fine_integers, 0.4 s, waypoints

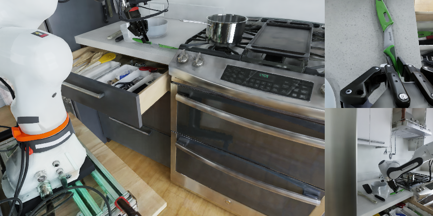R 590 305 31, 12 -48 -87, -97 -25 1, 18. Camera -61 -520 369, 55 59 -59, 73 -69 -2
59005,30489,3090,21862,-16891,5704,1767

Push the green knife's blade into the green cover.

58159,30231,2982,21214,-17592,5666,2
